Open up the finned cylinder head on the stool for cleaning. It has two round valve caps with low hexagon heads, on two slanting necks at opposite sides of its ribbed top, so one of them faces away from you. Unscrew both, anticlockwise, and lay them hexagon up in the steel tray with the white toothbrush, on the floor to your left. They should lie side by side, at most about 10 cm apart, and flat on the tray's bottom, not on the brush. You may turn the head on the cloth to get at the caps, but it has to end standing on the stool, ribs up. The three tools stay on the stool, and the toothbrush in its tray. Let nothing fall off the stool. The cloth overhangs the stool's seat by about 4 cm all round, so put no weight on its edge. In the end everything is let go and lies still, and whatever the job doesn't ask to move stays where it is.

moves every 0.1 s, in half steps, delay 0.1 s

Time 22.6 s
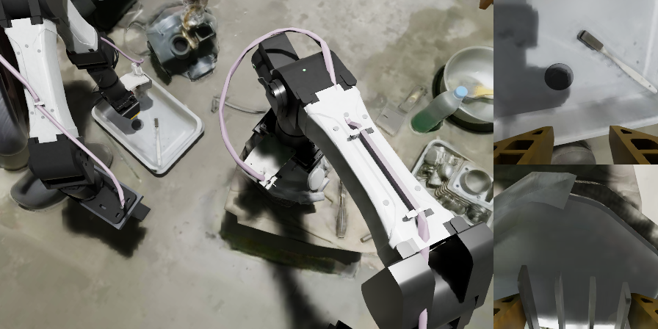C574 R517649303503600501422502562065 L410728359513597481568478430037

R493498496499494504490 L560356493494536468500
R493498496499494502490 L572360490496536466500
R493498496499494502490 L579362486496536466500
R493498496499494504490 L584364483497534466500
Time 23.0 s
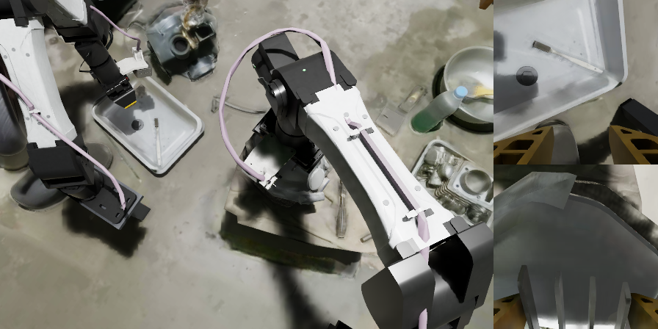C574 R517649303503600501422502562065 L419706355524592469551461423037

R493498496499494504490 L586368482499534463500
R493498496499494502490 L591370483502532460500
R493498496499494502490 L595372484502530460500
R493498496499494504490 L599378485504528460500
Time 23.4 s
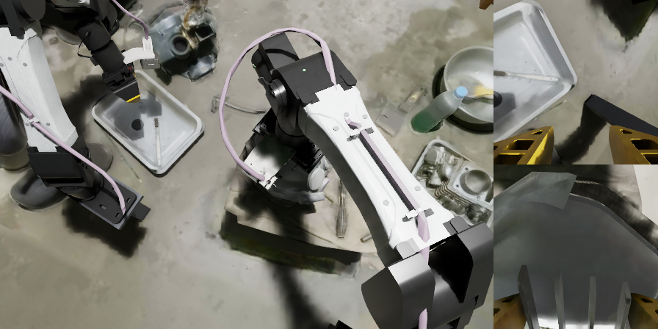C574 R517649303503600501422502562065 L430689350533585458532449421037

R493498496499494504490 L601384485506526459500
R493498496499494502490 L598396481506522459500
R493498496499494502490 L592406479505520462500
R493498496499494504490 L587416478506516466500
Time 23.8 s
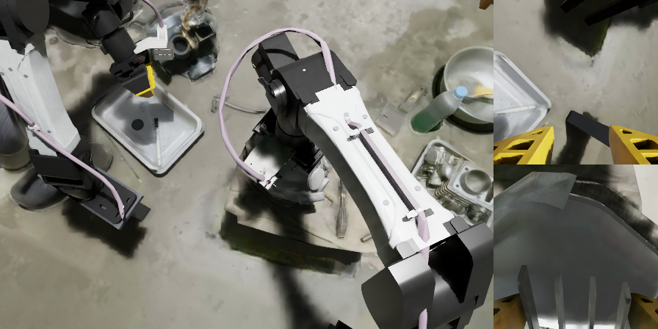C574 R517649303503600501422502562065 L446672344542576450509442419037

R493498496499494504490 L583422479506514467500
R493498496499494502490 L583426477504512468500
R493498496499494502490 L582428473504512468500
R493498496499494502490 L583432471502512467500
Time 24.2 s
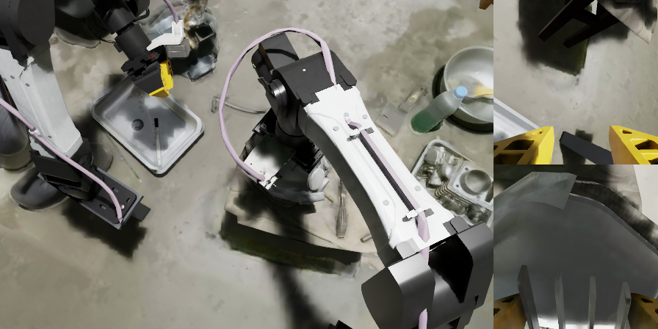C574 R517649303503600501422502562065 L458664339548569446495441420037

R493498496499494504490 L585434468502512467500
R493498496499494502490 L587438468502510467500
R493498496499494502490 L586438466504510466500
R493498496499494504490 L588440463502508467500
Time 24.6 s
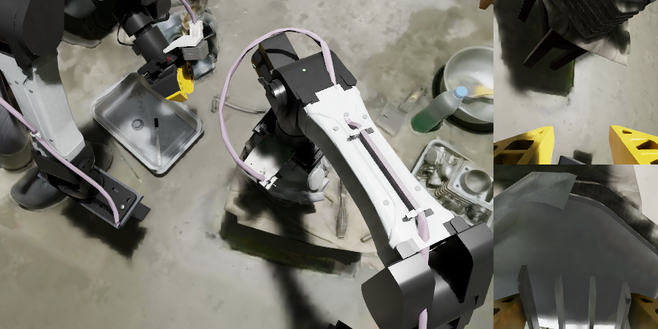C574 R517649303503600501422502562065 L470658334552562441481441422037

R493498496499494502490 L588444463502508467500
R493498496499494502490 L589450459500506467500
R493498496499494504490 L588454457498506468500
R493498496499494504490 L581458455497504470500
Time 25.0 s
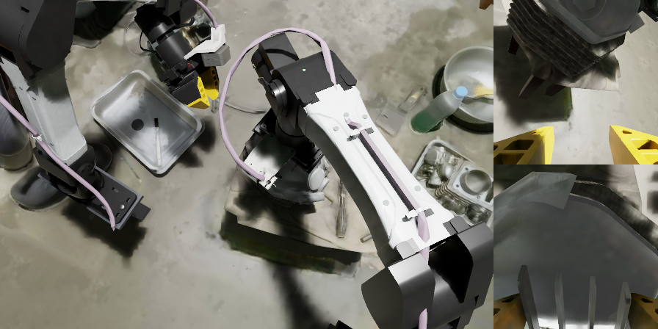C574 R517649303503600501422502562065 L484654328557555439466448422037

R493498496499494502490 L569462456494502475500
R493498496499494502490 L553466458491500480500
R493498496499494504490 L530470465489498488500
R493498496499494504490 L525474467489498490500
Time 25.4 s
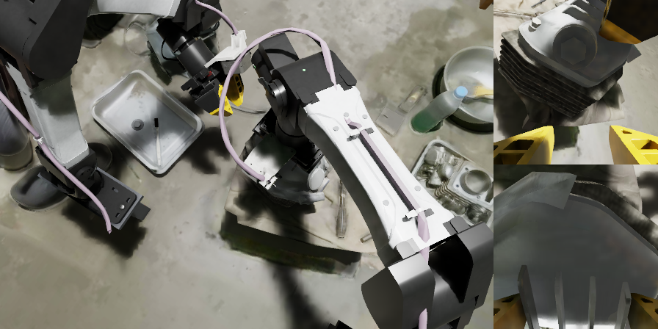C574 R517649303503600501422502562065 L493652324561548437458452423037

R493498496499494502490 L523476469491500490500
R493498496499494502490 L523478467492502492500
R493498496499494504490 L519478470492500492500
R493498496499494504490 L516480473492500494500
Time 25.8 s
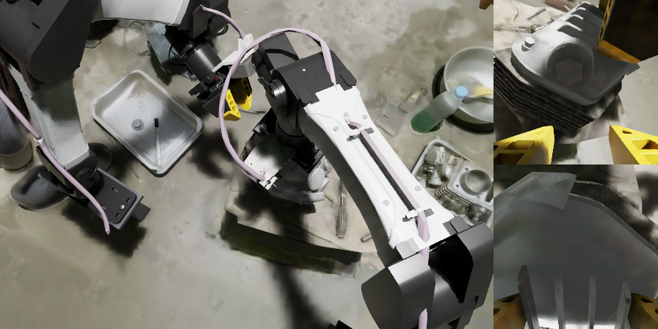C574 R517649303503600501422502562065 L497652322562545436455454424037

R493498496499494502490 L514482472493500496500
R493498496499494502490 L514480474492500494500
R493498496499494504490 L514480474492500494500
R493498496499494504490 L509480477493500496500
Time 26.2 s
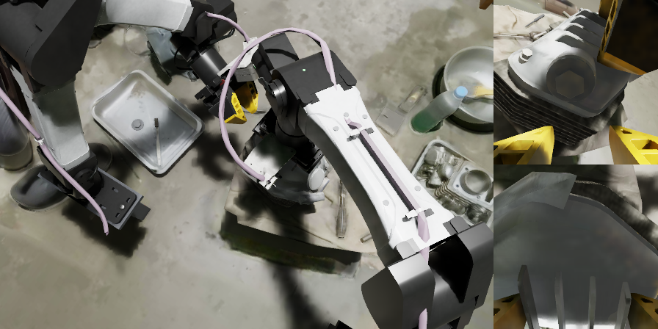C574 R517649303503600501422502562065 L500652321563543436454455424037

R493498496499494502490 L503480479493500498500
R493498496499494502490 L499480480493500498500
R493498496499494504490 L499480482
R493498496499494504490 L500480484
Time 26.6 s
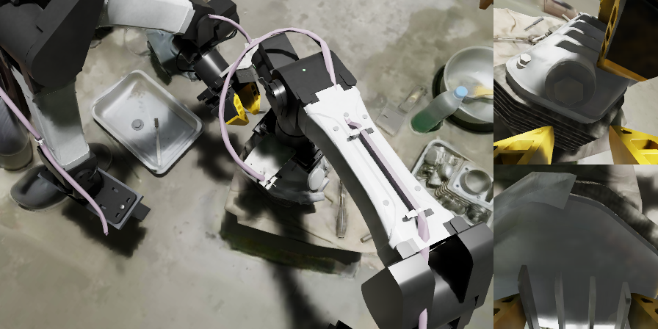C574 R517649303503600501422502562065 L500652320564542435454453424037

R493498496499494502490 L500482484
R493498496499494502490 L499484486
R493498496499494504490 L500488492
R493498496499494504490 L499494496
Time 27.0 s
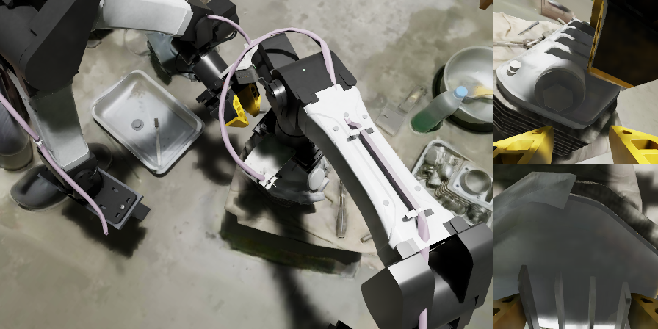C574 R517649303503600501422502562065 L500650318564540435453453425037

R493498496499494502490
R493498496499494502490
R493498496499494502490
R493498498499494504490
R493498498499494504490
R493498496499494502490 L523502511506504499500
R493498496499494502490 L542504520510506498500
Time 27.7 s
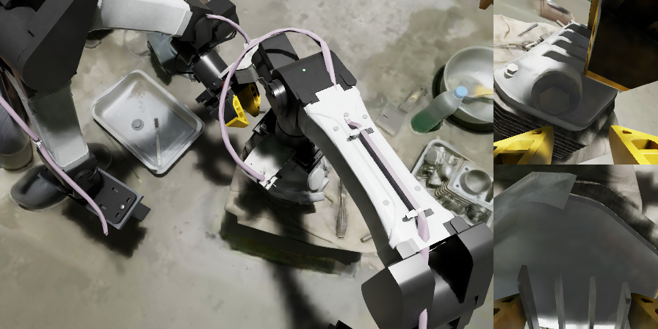C574 R517649303503600501422502562065 L501649318564540434453453426037

R493498498499494504490 L543504522510504498500
R493498496499494504490 L528512522507502502500
R493498496499494502490 L512516515501500506500
R493498496499494502490 L510516514
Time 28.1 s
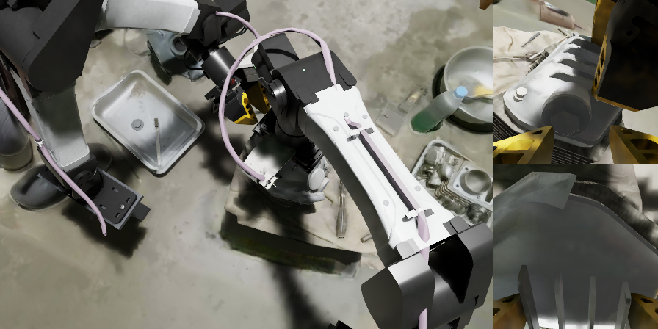C574 R517649303503600501422502562065 L505648319564540434449457425037

R493498496499494504490 L509516512
R493498496499494504490 L513520509
R493498496499494502490 L513520501
R493498496499494502490 L513516495
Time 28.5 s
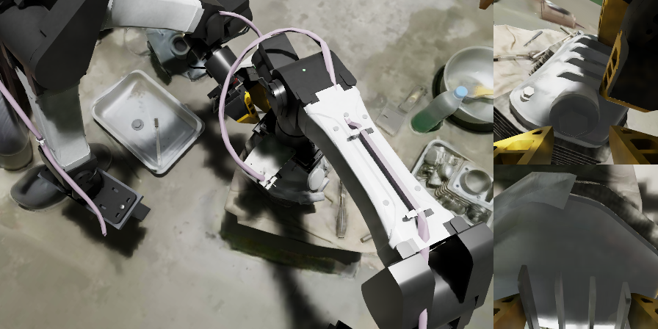C574 R517649303503600501422502562065 L506649320563541434450457425037

R493498496499494504490 L511514493
R493498496499494504490 L504514493
R493498496499494502490 L500514494497498505500
R493498496499494502490 L497514495497498505500
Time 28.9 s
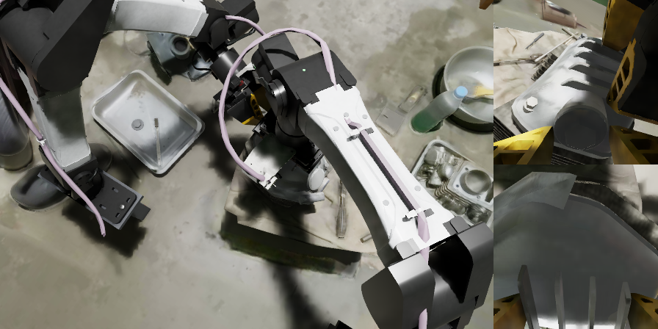C574 R517649303503600501422502562065 L509650319564541435449459424037

R493498496499494504490 L493514496498498507500
R493498496499494504490 L490514494498498507500
R493498496499494502490 L492514494
R493498496499494502490 L495510495
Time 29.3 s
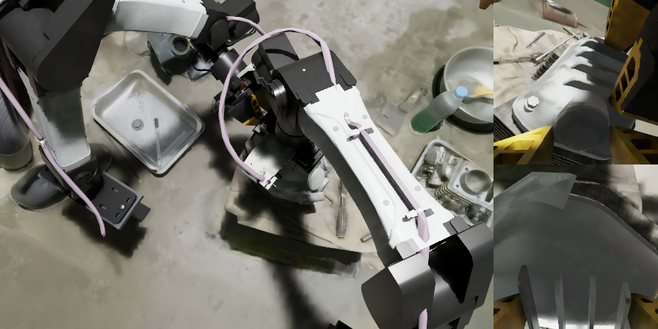C574 R517649303503600501422502562065 L508651319563542435451457424037

R493498498499494504490 L497506497500500502491
R493498496499494504490 L501504496500500500491
R493498496499494502490 L501502498500500500467
R493498496499494502490 L501500498500500500471
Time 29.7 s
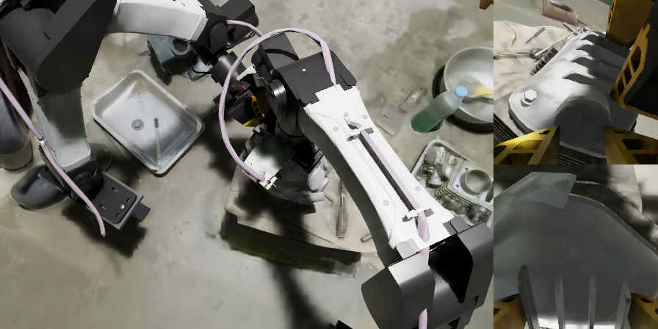C574 R517649303503600500422502562065 L508652318563542435451456424021

R493498498499494504490 L500498500500500500480
R493498498499494504490 L500498500500500500480
R493498496499494502490 L500500500500500500480
R493498498499494502490 L500498500470482530490
R493498498499494504490 L500498500441462560490
R491498498499494504490 L500498502415444588490
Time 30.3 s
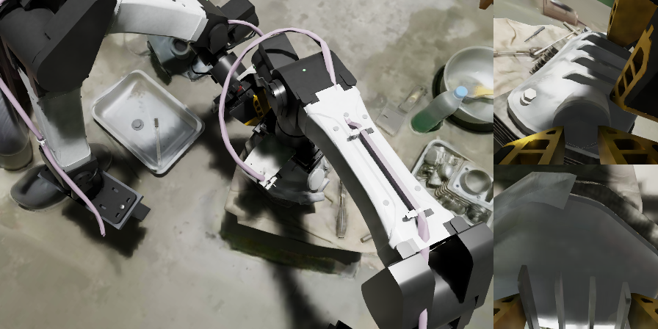C574 R517649303502600500422502562065 L508652318563542435460446426021

R493498498499494502490 L500498502400434604490
R491498498499494504490 L499498504394430609490
R491498498499494504490 L499498504392428612490
R491498498499494504490 L500496506392428612490
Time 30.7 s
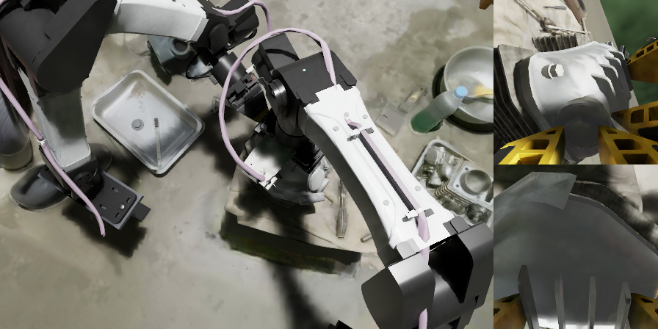C574 R517649303502600500422502562065 L508652318563542435518410459021

R493498498499494502490 L500496506390428612490
R493498498499494502490 L500496506392428612490
R493498498500494502490 L500496508390426612490
R494498500501494504490 L497496511422446582490
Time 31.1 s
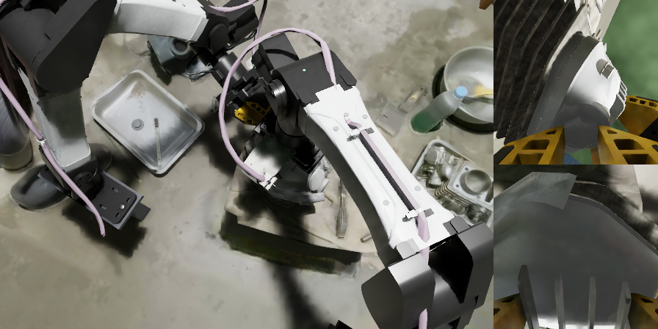C574 R517649303502600500422502562065 L508651318563542435567429520021

R494498500500494502490 L495496512451466552490
R494498500500494502490 L490494511476484527490
R494498500500494502490 L485494512489492513490
R494498500500494502490 L485494512496496507490
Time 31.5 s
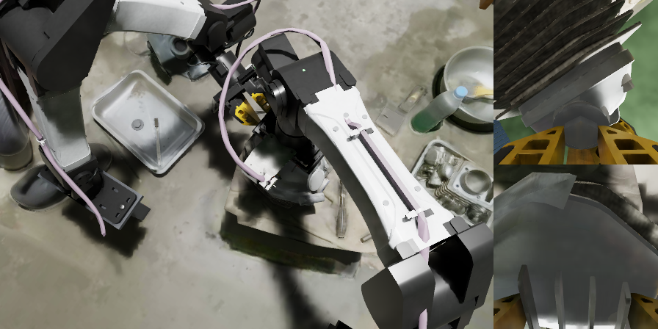C574 R516649302502600500421502561065 L506650318563541434576450542021

R497498503 L486494512
L485494512
R499498504 L483494513
R499498504 L483492513505500497490
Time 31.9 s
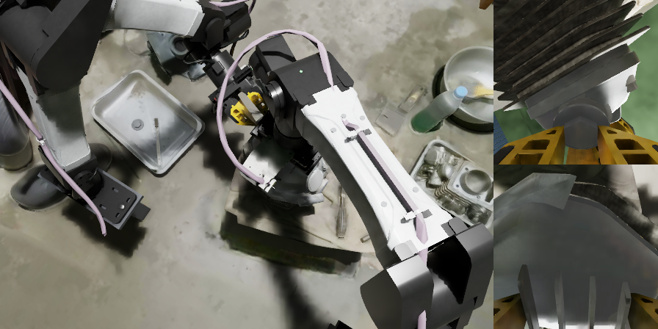C574 R516649302502600499420502560065 L504651318562542433578454544021

R499498504 L487490514505500495490
R501498504 L493490512507500494490
R501498504 L497490511507500494490
R501498504 L497490511505498495490
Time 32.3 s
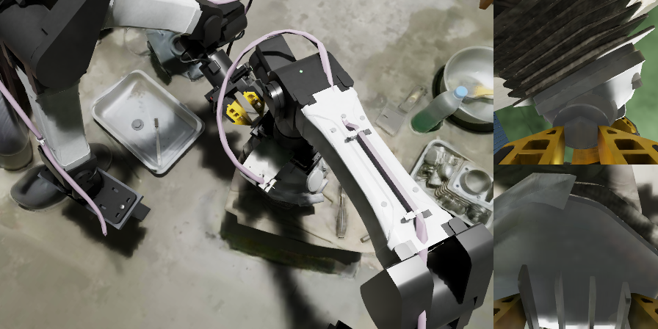C574 R516649302502600499420502560065 L503651318562542433578454543021

R501498504 L497490511505498495490
R501498504 L497490511505498495490
R501498504 L498490509505498495490
R501498504 L499490504
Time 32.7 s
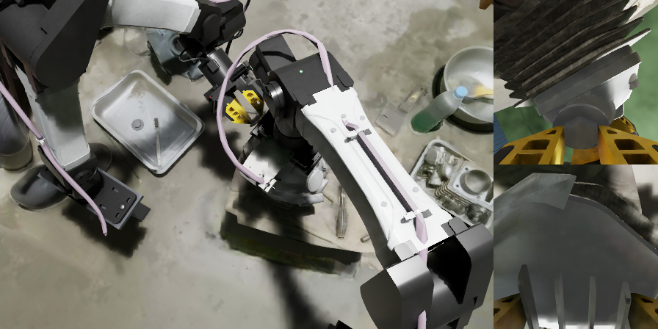C574 R516649302502600499420502560065 L502650319563542434577453543021

R501498504 L498492500
hold
hold
hold
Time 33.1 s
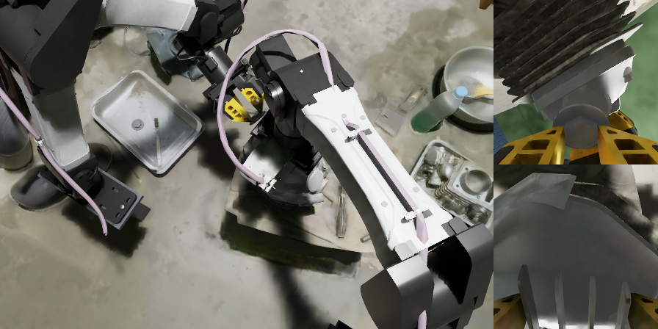C574 R516649302502600499420502560065 L502649319563542435576452543021

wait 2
L478500518502498508490
L453498533503498514490
R499498502500500502514 L437502551511496518490
R499498502500500502514 L440504563520500514490
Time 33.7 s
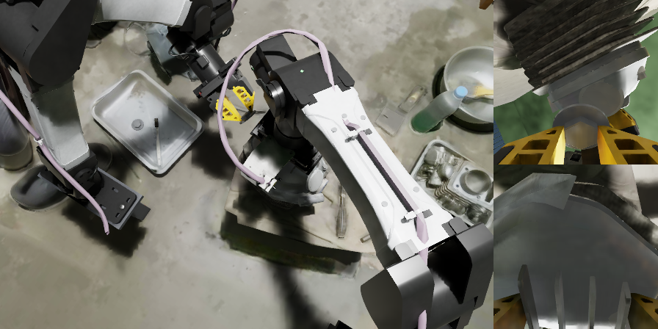C574 R516649302502600499420502560066 L495649322562545435579461548021

R499498502500500500511 L443506560520502514490
R506512515505502495500 L440512558520502515490
R516528513499504490500 L436520557519502518490
R518530508497506488500 L432526556518502520490
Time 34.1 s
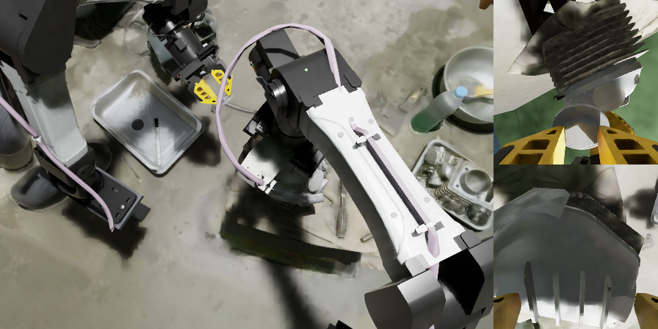C574 R514644301497600500418497558078 L484649330560554440580464548021

R518522506497506488500 L432532556516502521490
R516514504496506491500 L429538555514500523490
R512506507496506493500 L429542553510500524490
R514486507500508492500 L428550549509500527490
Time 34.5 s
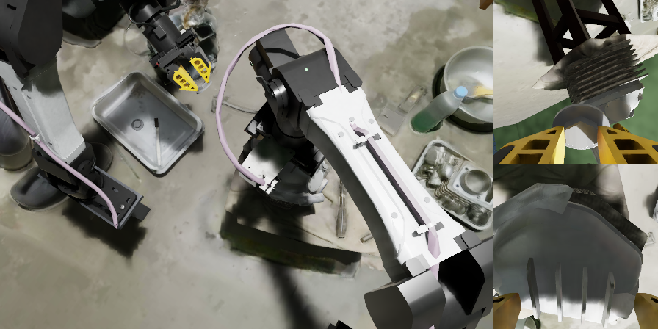C574 R514643301498600501418498558078 L472653339556563447582468548021

R516476504502508491500 L430554549509500527490
R519468503504510491500 L429556547509498527490
R531456498510520489500 L432560550509498527490
R541446492514528488500 L432564548509498527490
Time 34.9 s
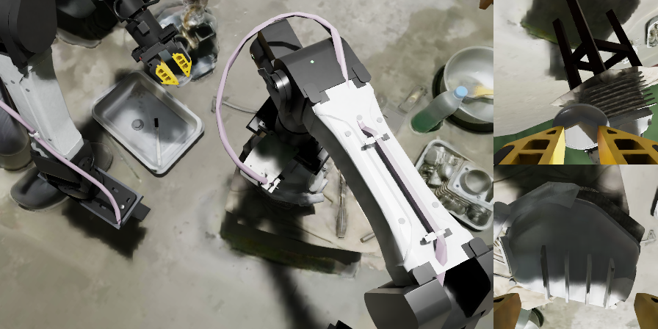C574 R516638300501600501418500558078 L461659345551571452583475551021

R550434485518536489500 L433568546509498527490
R555438480520542491500 L433570544509496527490
R558456475516548490500 L434574541507496527490
R560474475510554491500 L435576535502494526490
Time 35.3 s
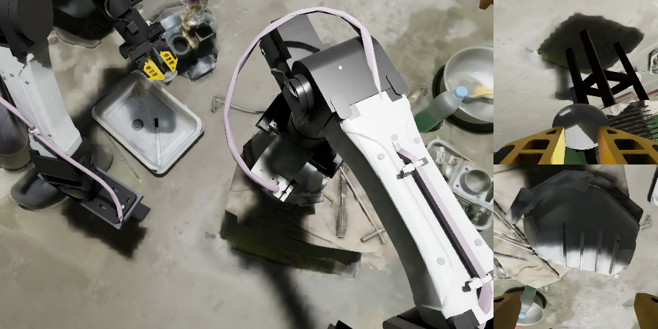C574 R521626297503599511418496558078 L452668353545580460583479552021

R562484476508560492500 L437580528501494527490
R564486476511564493500 L437582528503492528490
R564484476513564495500 L440584523501492529490
R562482476516564498500 L440588515499490529490
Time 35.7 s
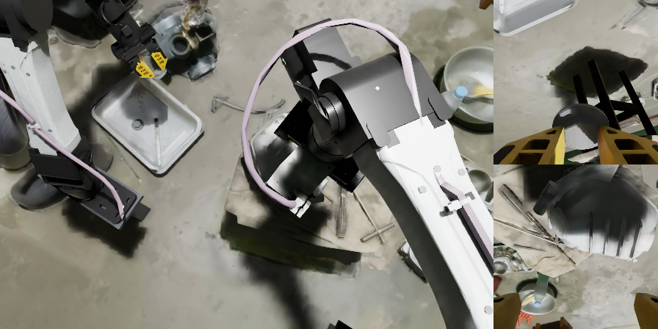C574 R528622292507599514423496563078 L443678360539586468582483554021

R563484478516566498500 L440592509497488528490
R562488476514566499500 L439592505497486528490
R563492478515566500500 L441592504497486528490
R563494478517564502500 L445594504497486528490
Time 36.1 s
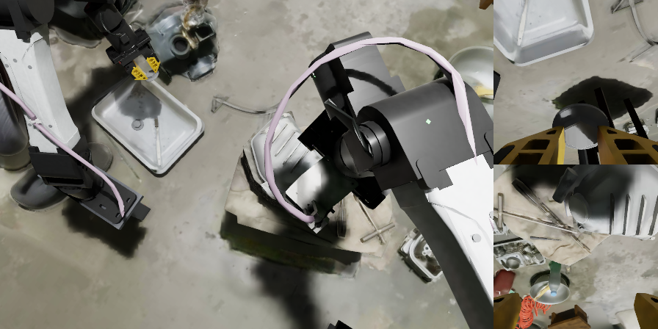C574 R535617288510597520430492571078 L435690365532591475580488558021

R562492476517564502500 L447594501497486528490
R548498484511558501500 L448596499496486526490
R532506494507552502500 L448598497496484526490
R521514501503548503500 L450598496498484525490
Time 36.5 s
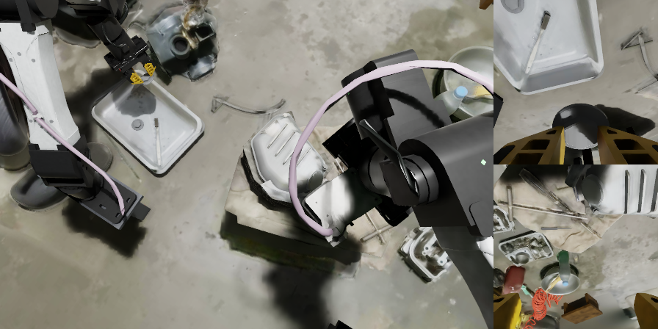C574 R540614285512596525435488575078 L430701369526595482578491562021

R518518499503546503500 L451598492498484525490
R517516502503546503500 L452598491498484525490
R517516502503546503500 L452600489498484525490
R513510503503544505500 L452600489498482525490
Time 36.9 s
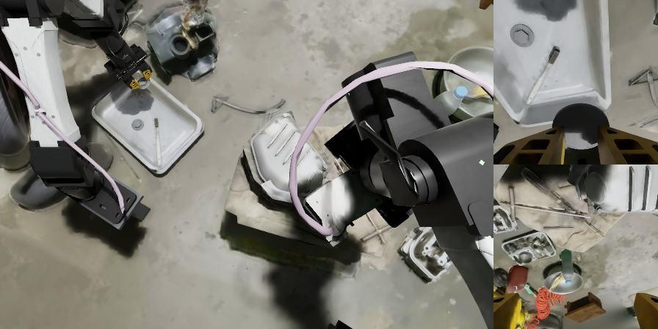C574 R542615284514596525438489577078 L423716373518598491574493567021

R509510502503538505500 L452600489498482523490
R504508501504534507500 L453600493500482523490
R500506502504528507500 L455598501504482524490
R500504500504524507500 L455596511506482523490
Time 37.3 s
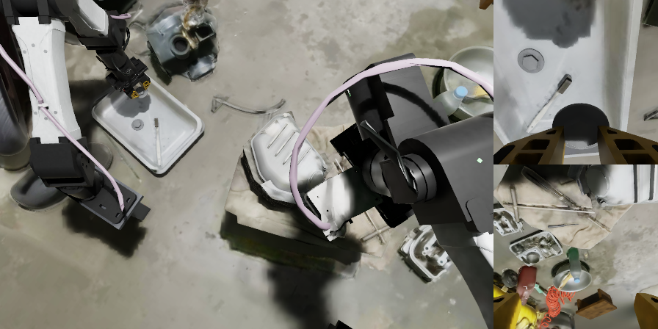C574 R543616285516596524444488582078 L417730373511599495569496572021

R500502500501520506500 L456594513506482523490
R500500500501516504500 L459598508502486518490
R500500500501512504500 L465594501498490515490
R498500500500508502500 L470584497497492511490
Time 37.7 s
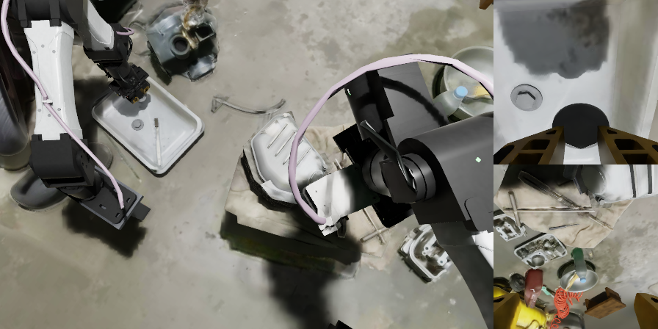C574 R543616285516596524450486586078 L413744376505600500566497575021

L479572497496494509490
L483562498498496509490
L486556495498496509490
L485550491496496507490
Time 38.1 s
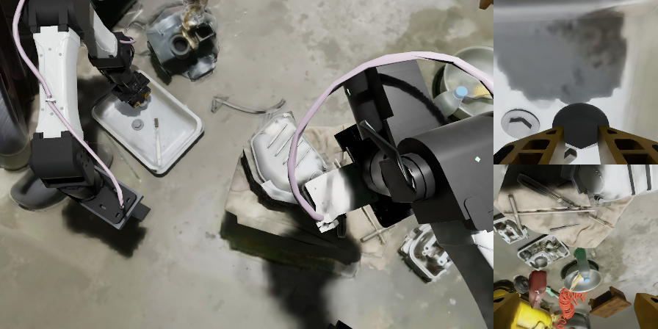C574 R543617285516596524453486587078 L411751377504600501565497576021

L487544491496496507490
R498496500 L487540491496496507490
R498496500 L489540488496498507490
R498496500 L490540486496498507490
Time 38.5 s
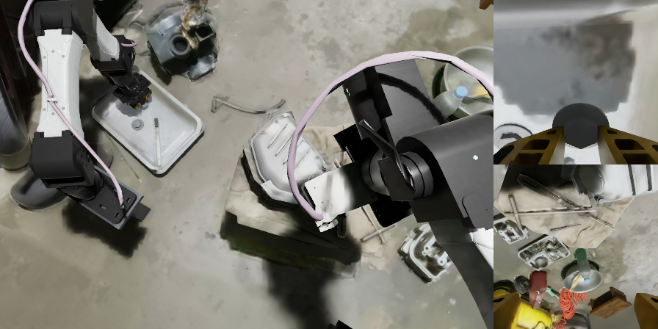C574 R543617285516596524453486587078 L411755378504600501565497576021

R499496502 L490542484496496507490
R499496502 L490538484496496507490
R499496502 L491532488496498507490
L489526488496498507490
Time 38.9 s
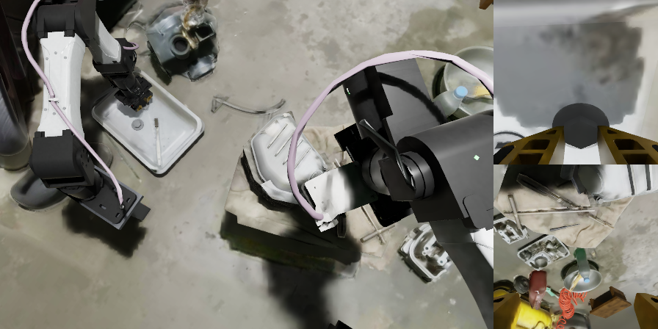C574 R543616285516596524453486587078 L411757377504600500565498576021

L489522490498498507490
L490522486496496507490
L490522486496496507490
L490520486496498507490
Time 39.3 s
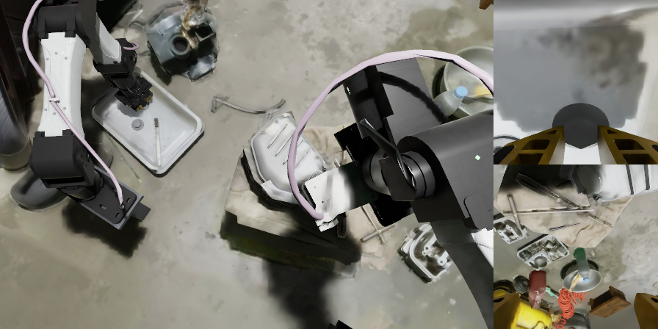C574 R543616285516596524453486587078 L410759377503600500565499576021

L494512491
L495506497
L495506497
L497506497
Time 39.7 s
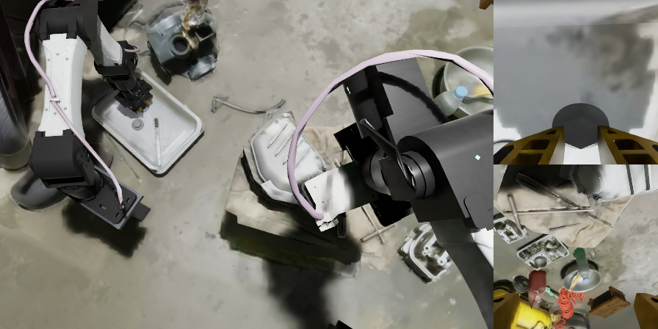C574 R543616285516596524453486587078 L410760376502600499564500577021

L497504497
L497504497
L497504497
L497504497
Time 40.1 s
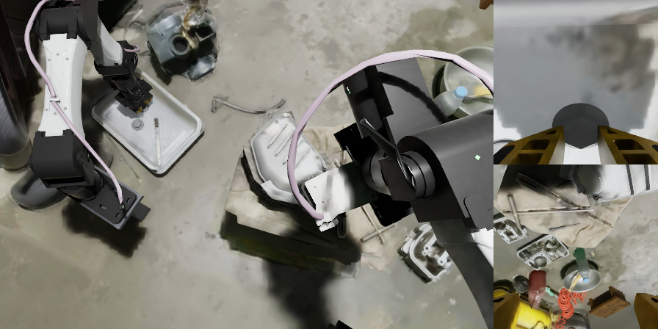C574 R543616285516596524453486587078 L410760376501600499564500577021

L497504497
L497504497
L497504497
L497504497500500502518
L497504497500500502518
L497504497500500500514
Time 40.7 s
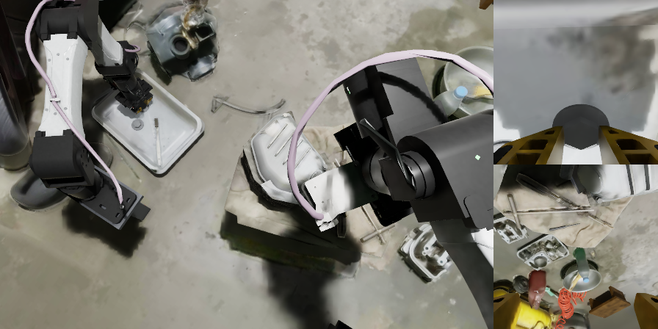C574 R543616285516596524453486587078 L409760376499600498564502577036

L504502501
L504502501
L504502501
L503498505
L502496510
L502476518
L502458524
L503418522
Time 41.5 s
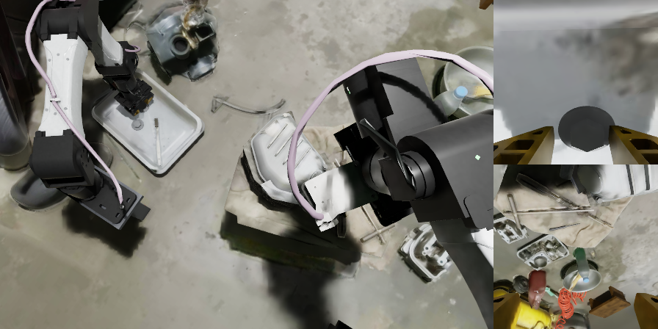C574 R543616285516596524453486587078 L409760375499600498564503577037

L503380520
L504346524507500496500
L505334528509500496500
L507346519509500496500
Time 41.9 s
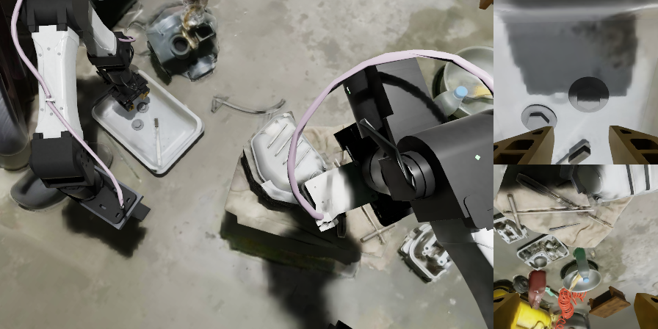C574 R543616285516596524453486587078 L409742375498600496564504577037

L508364508507500494500
L509410504505500495500
L509446502504500493500
L510468499502500493500
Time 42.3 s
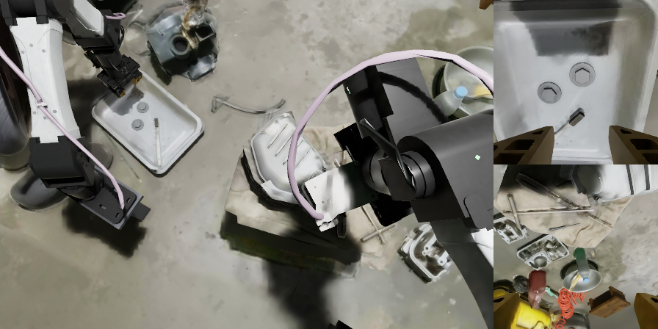C574 R543616285516596524453486587078 L408729377497600498564503577037

L510472498502500493500
L509472504504500493500
L509472504504500493500
L508474508504500493500
